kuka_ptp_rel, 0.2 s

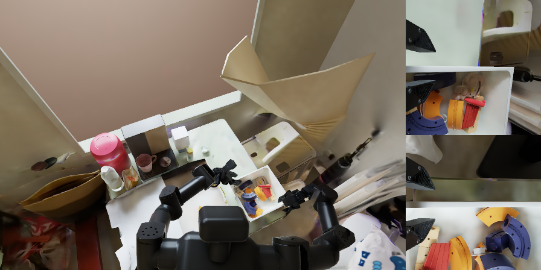R joints -27 -54 33 -57 25 -44 67, 374 -408 98, -3 29 -96, 87 47 12, 44. L joints -50 3 -67 -49 35 27 -22, 529 -142 97, 26 -66 -70, -87 -47 12, 43. Camera -106 42 1516, 56 4 -83, 7 -100 0

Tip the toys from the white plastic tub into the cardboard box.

R: PTP_REL {A1 -0.39, A2 0.61, A3 0.32, A4 1.07, A5 0.75, A6 -0.40, A7 -0.63}
R: GRIP(42.0)
L: PTP_REL {A1 -0.05, A2 -0.84, A3 -0.12, A4 1.90, A5 -0.34, A6 -1.08, A7 -0.46}
L: GRIP(42.4)
